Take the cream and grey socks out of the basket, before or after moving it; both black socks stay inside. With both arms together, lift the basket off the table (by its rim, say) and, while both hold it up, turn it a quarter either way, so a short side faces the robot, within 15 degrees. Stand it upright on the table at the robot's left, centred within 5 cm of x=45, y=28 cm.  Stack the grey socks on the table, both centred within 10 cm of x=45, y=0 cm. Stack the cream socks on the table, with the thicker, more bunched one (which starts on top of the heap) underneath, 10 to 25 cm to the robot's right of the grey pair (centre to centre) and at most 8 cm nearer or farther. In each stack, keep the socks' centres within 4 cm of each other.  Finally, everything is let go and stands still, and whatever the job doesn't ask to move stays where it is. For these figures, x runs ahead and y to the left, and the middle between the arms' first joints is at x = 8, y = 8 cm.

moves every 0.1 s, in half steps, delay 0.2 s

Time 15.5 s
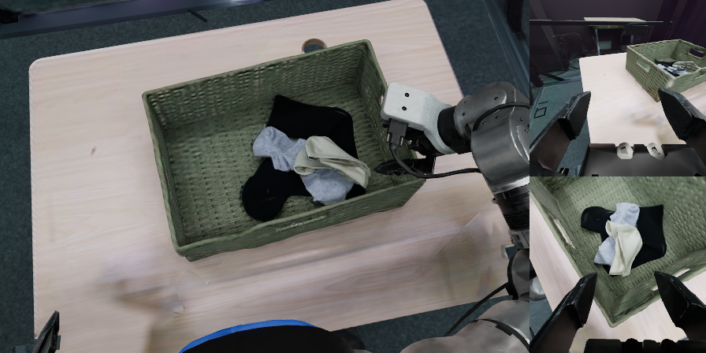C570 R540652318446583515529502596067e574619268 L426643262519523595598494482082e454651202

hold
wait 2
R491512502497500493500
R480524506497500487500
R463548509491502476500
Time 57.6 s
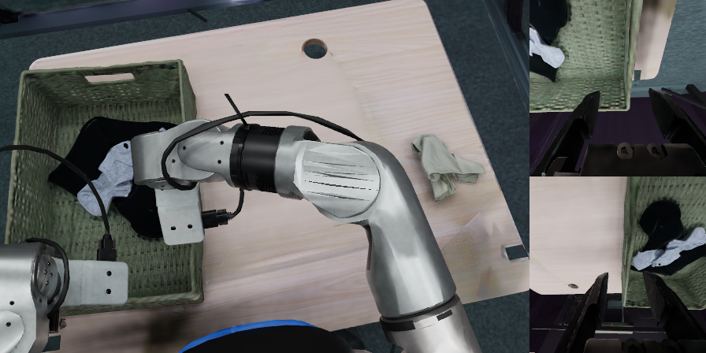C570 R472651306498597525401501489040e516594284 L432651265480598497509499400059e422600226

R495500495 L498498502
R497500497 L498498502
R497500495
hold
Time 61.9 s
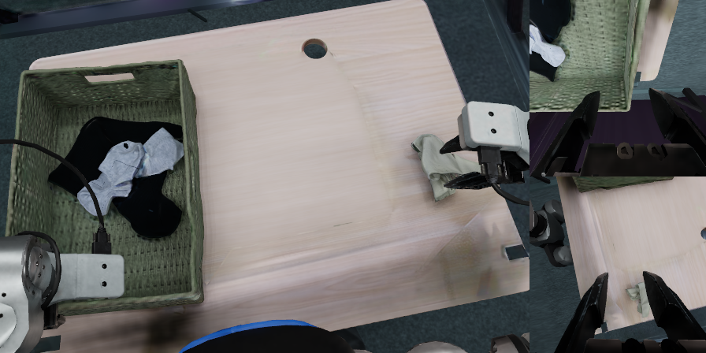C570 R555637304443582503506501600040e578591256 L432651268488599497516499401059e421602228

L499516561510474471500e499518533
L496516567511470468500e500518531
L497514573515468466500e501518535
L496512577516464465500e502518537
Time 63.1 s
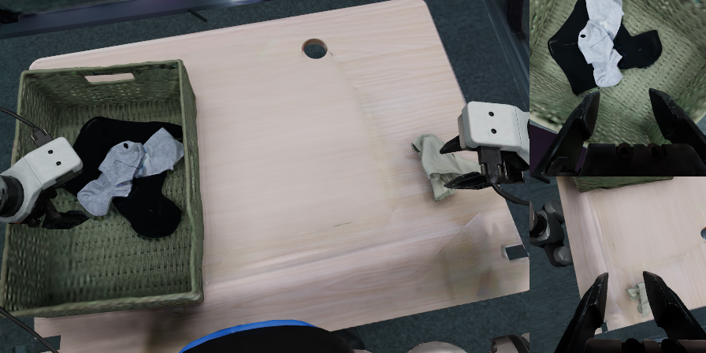C570 R555637304443582503506501600040e578591256 L428660301531591527568498427059e423611244

L498492530510488492500e506502511
L502490519507494495500e503500507
L506490511
L508488510
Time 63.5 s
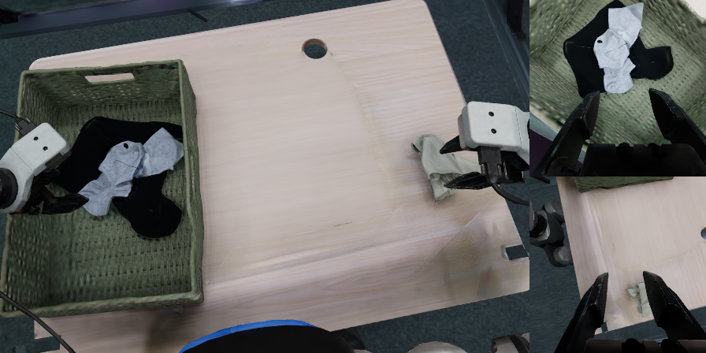C570 R555637304443582503506501600040e578591256 L427660305533589532574497432059e424612246

L508488510
L509490508
L507492508
L505494505
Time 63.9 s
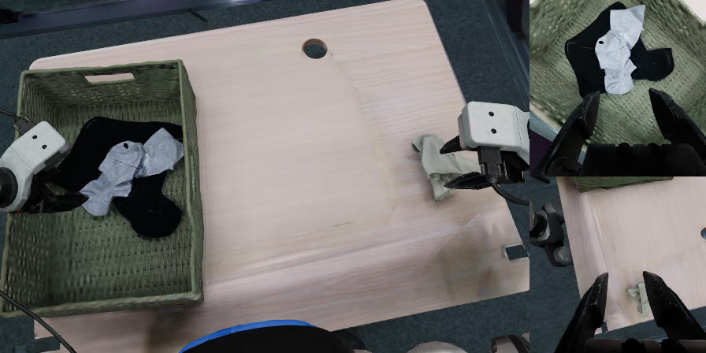C570 R555637304443582503506501600040e578591256 L427660305533589533574497433059e424612246

L503496503
hold
hold
hold
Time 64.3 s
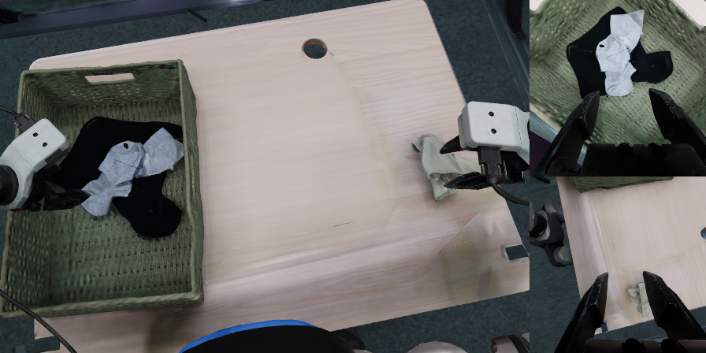C570 R555637304443582503506501600040e578591256 L428659306534588534574498432059e424612247

hold
L501516504498498502508
L504536509498496502508
L507562516495492503517
L505578515493488505514
L503572513492490507508
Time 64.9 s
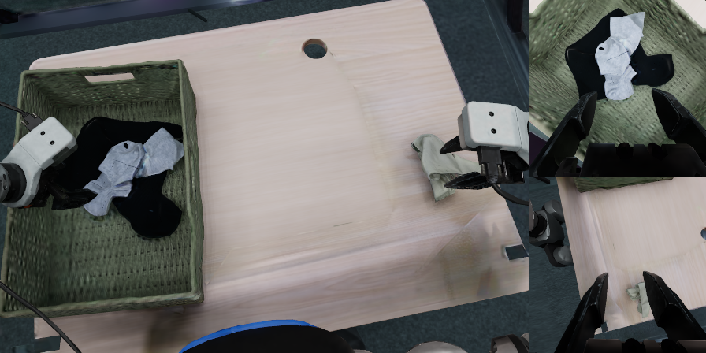C570 R555637304443582503506501600040e578591256 L429663308533588534575498434071e425614249

L498570508494490507500
L497572505495492505500
L497576503497496503500
L497574503
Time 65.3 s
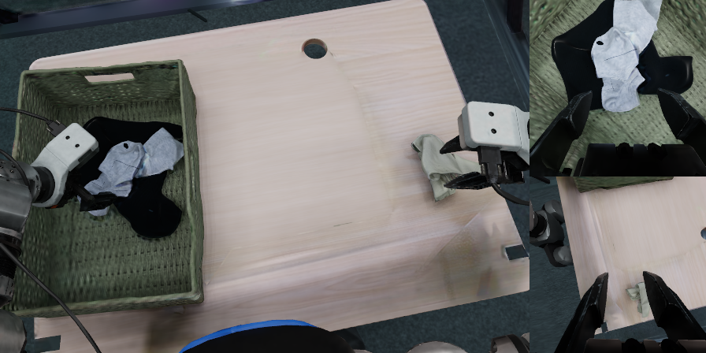C570 R555637304443582503506501600040e578591256 L432677311530590533579497438079e429621253

L492548498499500504460
L493524496499502504460
L490516490497500505460
L490516488494500507460
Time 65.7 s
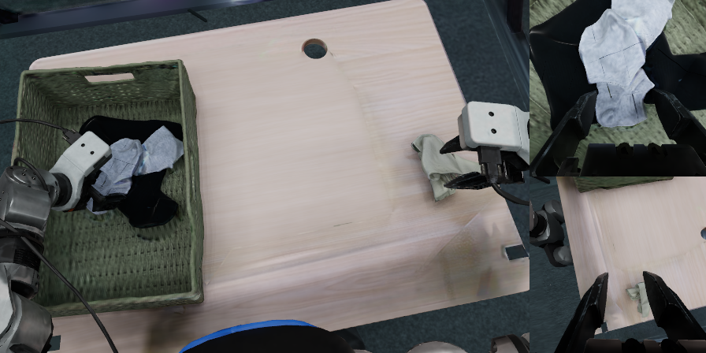C570 R555637304443582503506501600040e578591256 L432682312531589534578497438048e432624255

L490518488494498507465
L488518487494498507470
L490516488495498505470
L490516488495498505470
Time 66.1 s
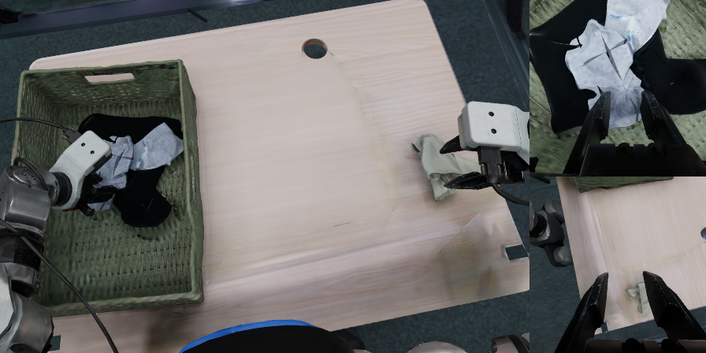C570 R555637304443582503506501600040e578591256 L432682313531589535578498437031e432624255

L490496488495500505490
L490478488495500505490
L499440487496500501490
L513410495501500496471
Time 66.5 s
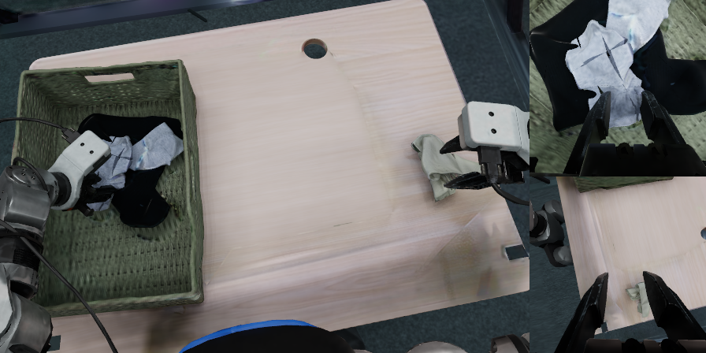C570 R555637304443582503506501600040e578591256 L430680312527590534579499439029e430622254

L535388497508502490474
L553380501514504484482
L559374502518504481483
L561372503521502480483
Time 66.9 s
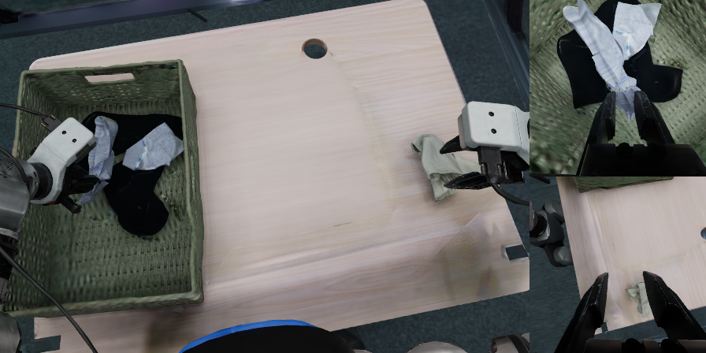C570 R555637304443582503506501600040e578591256 L434661311531587538579499439018e426614250

L561372503523502480483
L563370503523502480490
L542414503515502487490
L522458501506502491490
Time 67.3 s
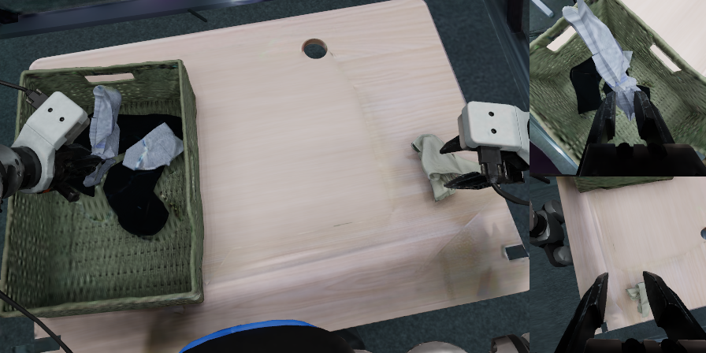C570 R555637304443582503506501600040e578591256 L442642312538579548579499439018e424609247

L506488499
L504490501
L504492501
L504492501
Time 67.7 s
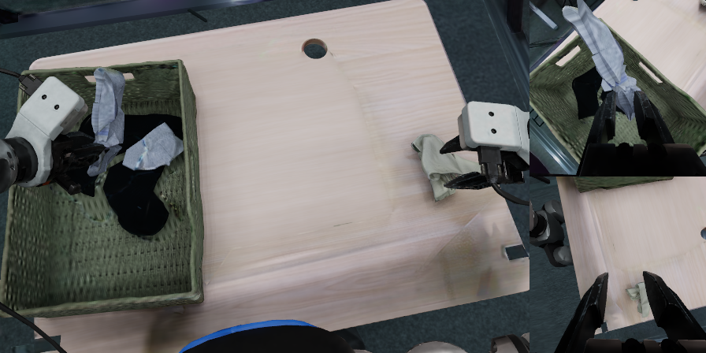C570 R555637304443582503506501600040e578591256 L444638312540577549579498439018e424607247

L504492501
L502494500
hold
hold
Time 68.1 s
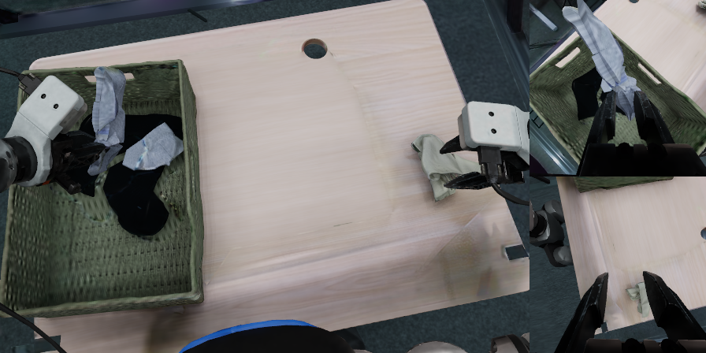C570 R555637304443582503506501600040e578591256 L444637312541576550579498438018e424607247

hold
L505502503e502502502
L518506512502502498490e504504511
L536512524e510510522
L558518535503504497490e517514536
L578526539501506494490e525518546
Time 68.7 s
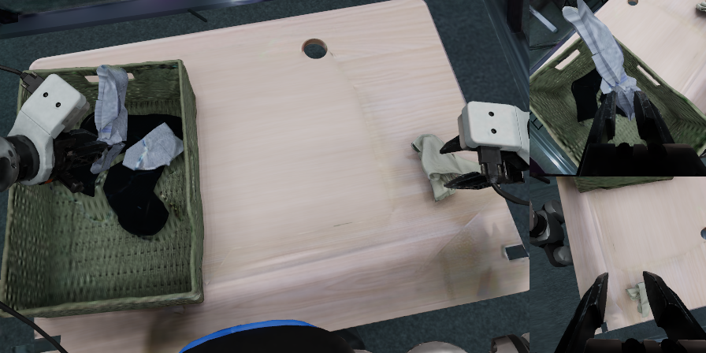C570 R555637304443582503506501600040e578591256 L447637314543575550578498438018e426608249

L592532540501506494490e532520552
L608534539499506494490e541522556
L622534534499506496490e551522560
L630536524498506498490e557520557
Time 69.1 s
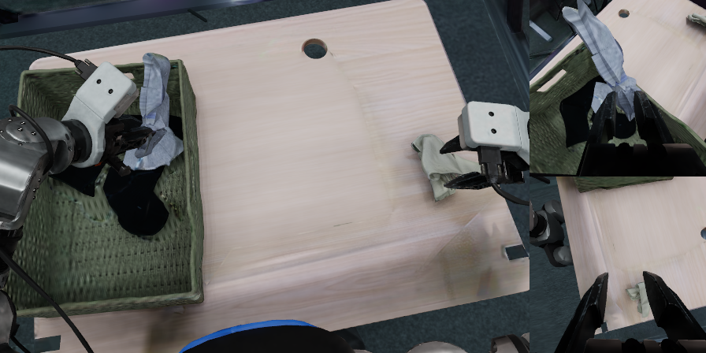C570 R555637304443582503506501600040e578591256 L464642321548572550575496434018e431611258

L634536512498506500490e564520555
L639534499496508501490e571518550
L638532486495510505490e576516545
L628530476496510507490e576512537
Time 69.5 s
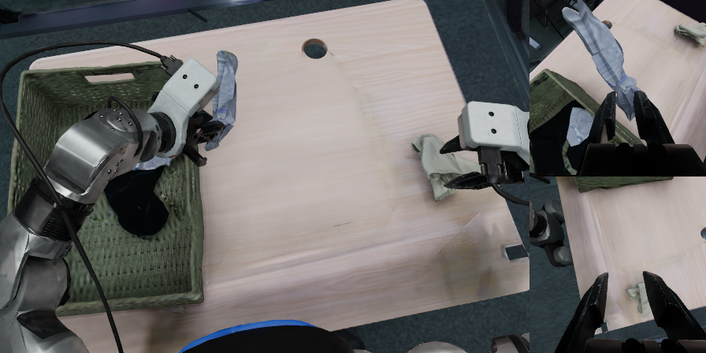C570 R555637304443582503506501600040e578591256 L488648324552572547572493431018e442615267

L617528468496510509490e574510528
L604524463498510510490e569508521
L590520460497510512490e562506515
L571518462499508512490e553504511
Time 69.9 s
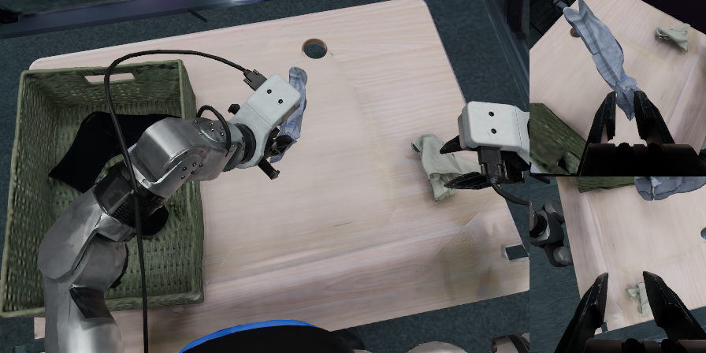C570 R555637304443582503506501600040e578591256 L510652320552574542567494426018e454617273

L554514467500508510490e541502507
L534510477499506506490e524502503
L517506485499504504490e512502501
L506504491
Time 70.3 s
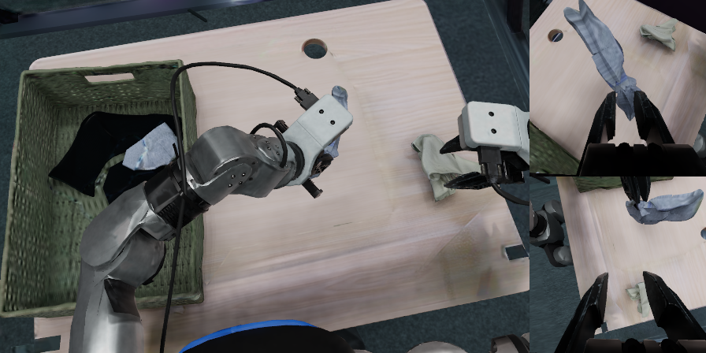C570 R555637304443582503506501600040e578591256 L520654315550577540565497424018e462618275

L506502493
L506502493
L506502493
L506502493
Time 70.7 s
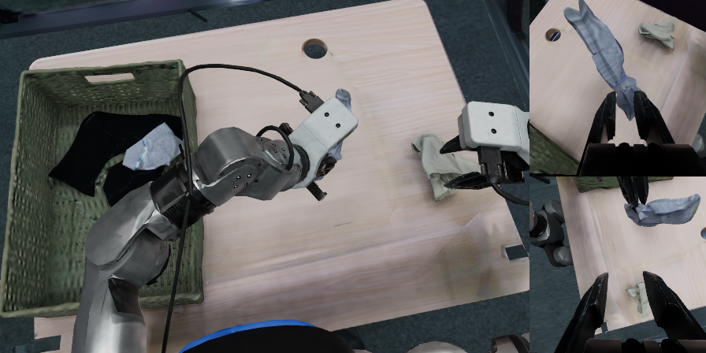C570 R555637304443582503506501600040e578591256 L521654315550577540565497424018e463618275

L506502493
L505502495
L503502497
hold
hold
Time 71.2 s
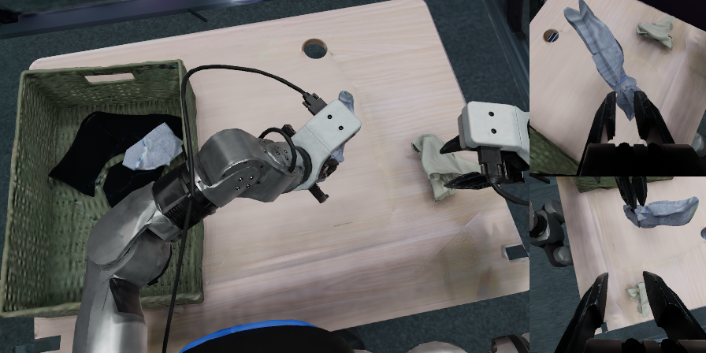C570 R555637304443582503506501600040e578591256 L521654314550577539564498423018e463618275

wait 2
L500514502500492500490
L500530502500486500490
L500556500498474500490
L500570502500466500490
L499550504500474500490
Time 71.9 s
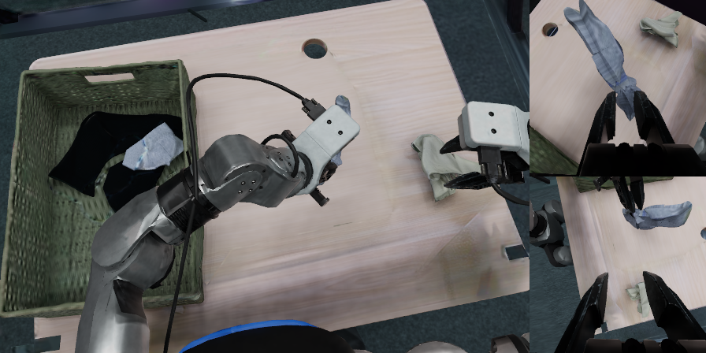C570 R555637304443582503506501600040e578591256 L520660314546578542570498428018e464622274

L501548506502474500490
L499550506502472500490
L497554505502472500490
L499542506502482500490
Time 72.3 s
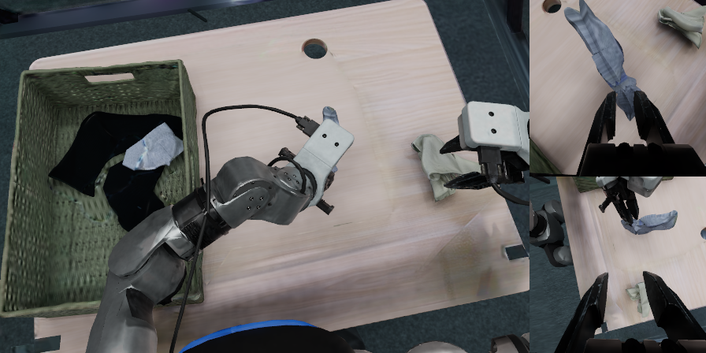C570 R555637304443582503506501600040e578591256 L520671314537579549582497443018e466630271

L499538504502488502490
L496540501502492502490
L494540499499494504490
L498528500
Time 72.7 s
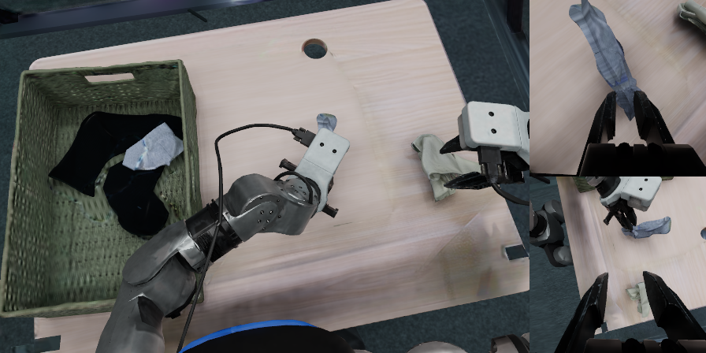C570 R555637304443582503506501600040e578591256 L520677314533579552586498449018e468634269

L500522498500496502490
L499522496
L499526494
L496528491497498503490
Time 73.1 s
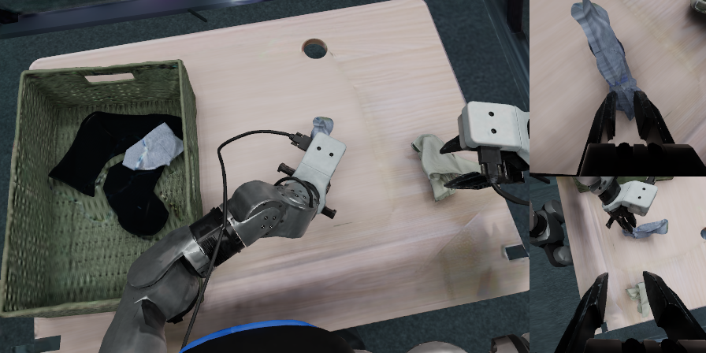C570 R555637304443582503506501600040e578591256 L520678316531578555588498452018e469635268

L494532489
L493534486495498505490
L493532484495500505490
L493530484494502507490
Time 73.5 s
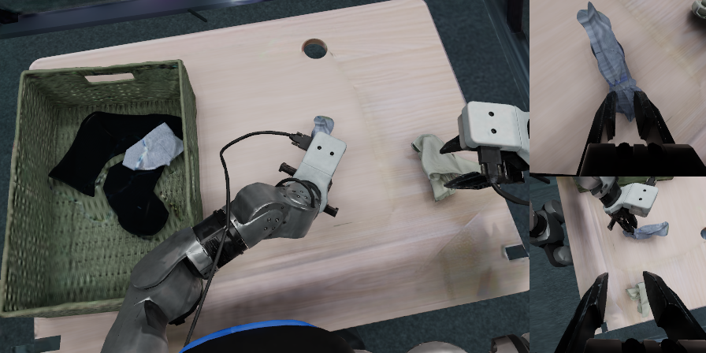C570 R555637304443582503506501600040e578591256 L521679317531576557589498454018e470636268

L494528482494502507490
L492528482492502507490
L492528482492502507490
L492528482492504507490
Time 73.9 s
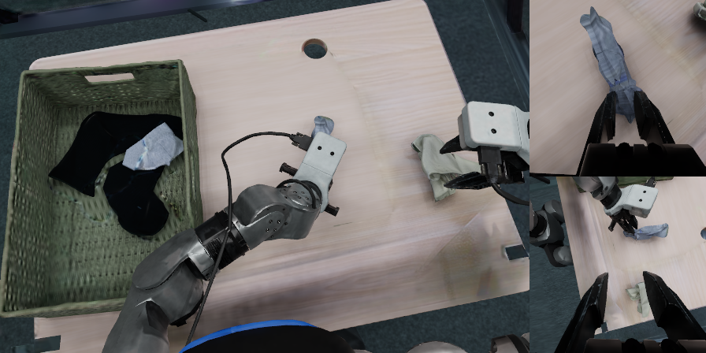C570 R555637304443582503506501600040e578591256 L521679317531576557589498455018e470636267

L492528482492504507490
L492528482492502507490
L492528482492502507526
L492528482492502507526
L495522485495502505520
L501506494
L501504496
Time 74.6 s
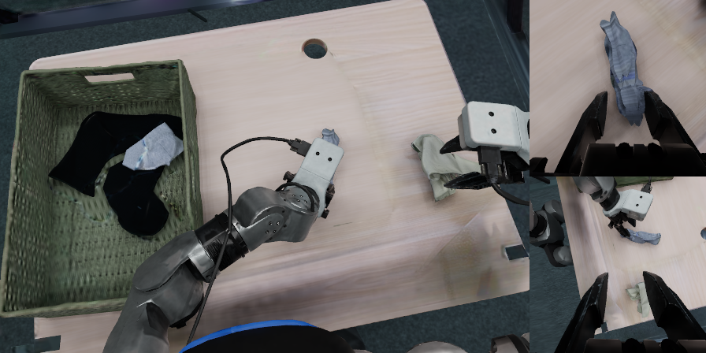C570 R555637304443582503506501600040e578591256 L520683315529579554589499454042e470637267

hold
hold
L500480500
L500460500
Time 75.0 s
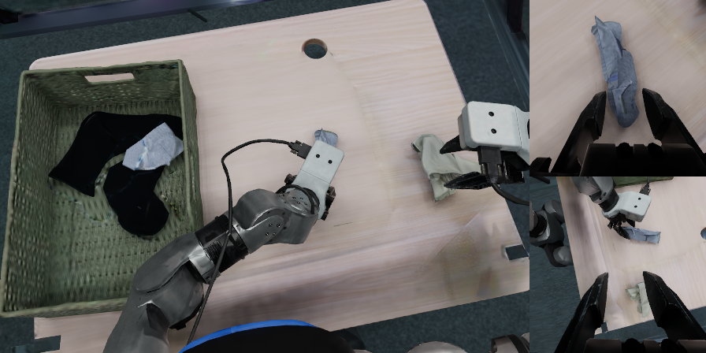C570 R555637304443582503506501600040e578591256 L520683314529579554589499454043e470637267

L497422497498506498500
L493394494501510496500
L482376488501524494508
L468372485503532495508
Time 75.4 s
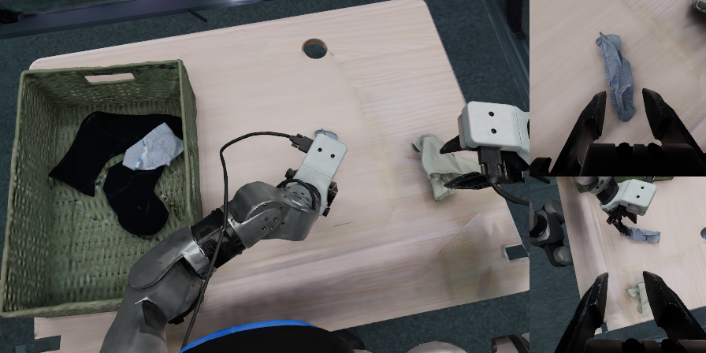C570 R555637304443582503506501600040e578591256 L519673315530578555588500452043e467633269

L463368482504540493510
L463368480504542493507
L479414481500530492500
L495458485497516493500
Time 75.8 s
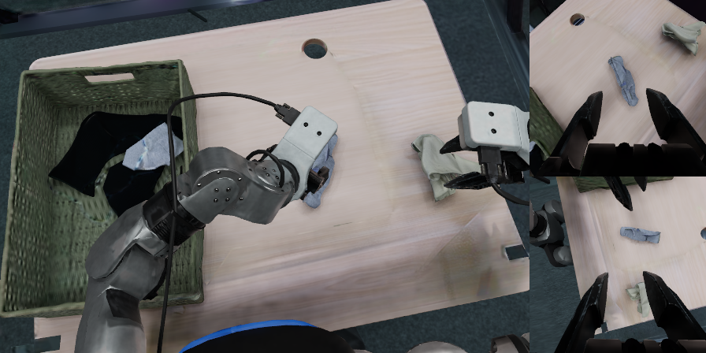C570 R555637304443582503506501600040e578591256 L512650314542575551577501436055e459625272

L502490492497504495500
L502494498
L500494500
L500494500
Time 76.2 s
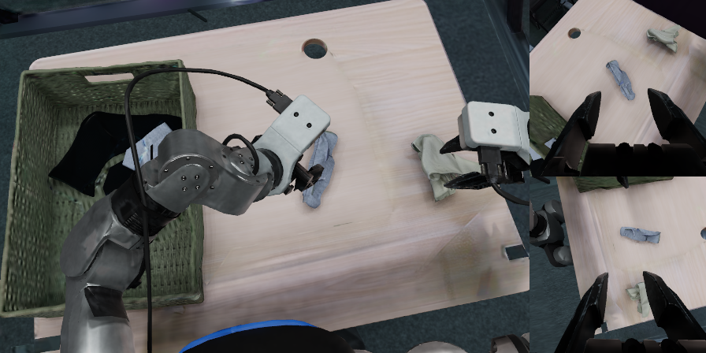C570 R555637304443582503506501600040e578591256 L511646312547575547572499430056e456620273

hold
hold
hold
hold
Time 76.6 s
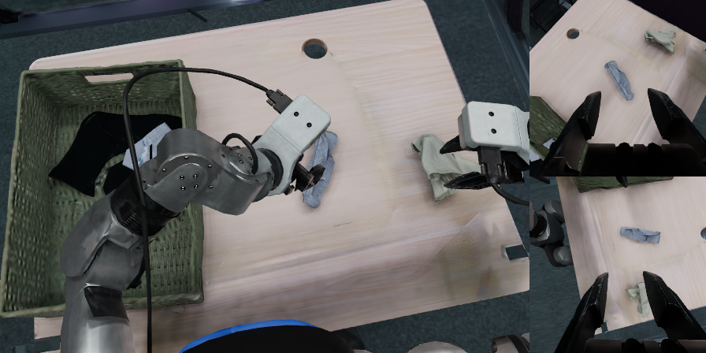C570 R555637304443582503506501600040e578591256 L511645312548574547572498430056e455620273

L497500503e498498500
L490502508500496498500e492498498
L478506518498492498500e485500495
L466510527499488496500e477500493
L456516534497486493500e470500489
L442518541500484492500e461500483
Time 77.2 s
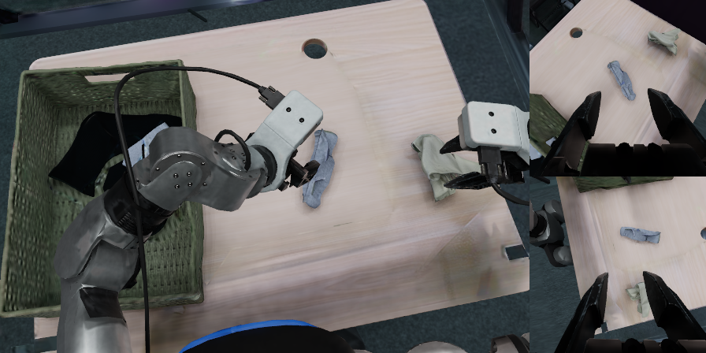C570 R555637304443582503506501600040e578591256 L507646315548574548575495434056e452620272

L434520543500484490500e455500480
L423518545502484490500e452500475
L415516543506486491500e451498473
L408514540508488493500e451498469
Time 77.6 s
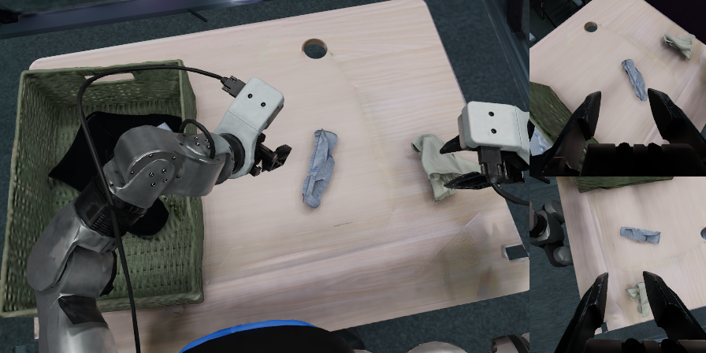C570 R555637304443582503506501600040e578591256 L497649321547572551580490441056e446619269

L401514532509492496500e450496465
L399512523511496498500e453494463
L397510513510498502500e455490460
L401510503507502506500e459490461
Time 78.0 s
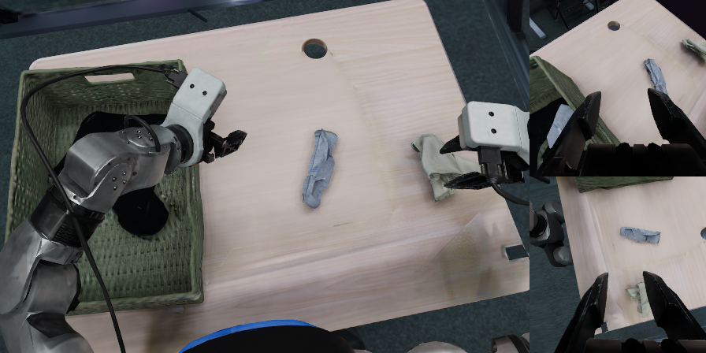C570 R555637304443582503506501600040e578591256 L479651326546568557583489446056e437618263

L403510494506506509500e465488462
L407512484504508511500e467490462
L417512478502510511500e473490464
L430510475500510510500e478490469
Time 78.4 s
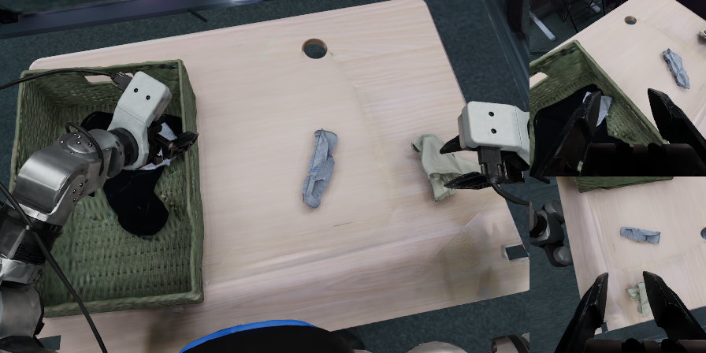C570 R555637304443582503506501600040e578591256 L462653325545568558582494444056e430616257

L440508475498508510500e483490474
L454508478498506510500e488494479
L470508485499504506500e492496488
L483504494e497498493
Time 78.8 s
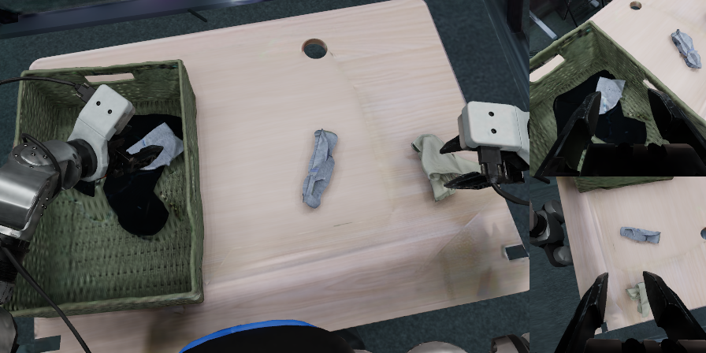C570 R555637304443582503506501600040e578591256 L452654321545571555579497439056e427615252

L490502498
L492500500
L492500500
L492502500
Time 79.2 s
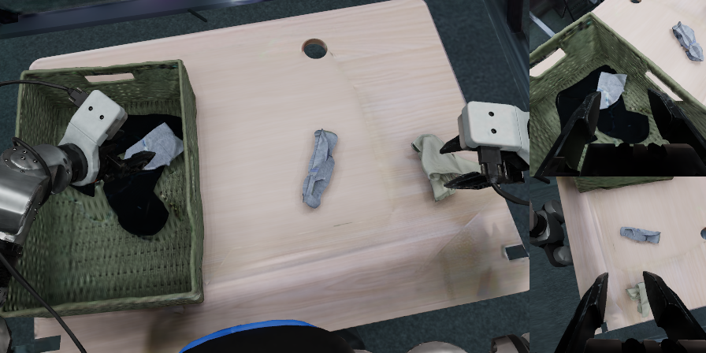C570 R555637304443582503506501600040e578591256 L451655320545571554579497438056e426614251

L492500500
L494500501
L496502499
hold
hold
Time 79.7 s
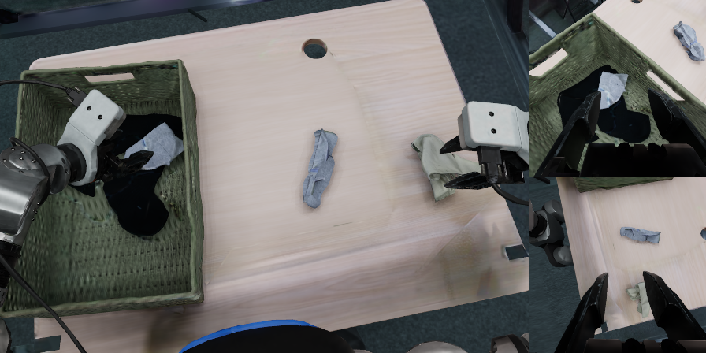C570 R555637304443582503506501600040e578591256 L450654320544571555579498439056e426614251

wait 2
L505520507501500504500
L509540514501500506500
L514562521502500511500
L517572526504500511500
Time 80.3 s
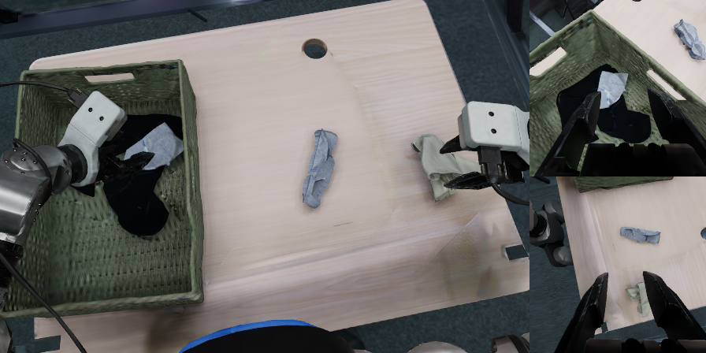C570 R555637304443582503506501600040e578591256 L451658321544572554579499438056e427616252

L517576528505500513500
L513578527506500511500
L509578524504498511500
L507558516503500507500
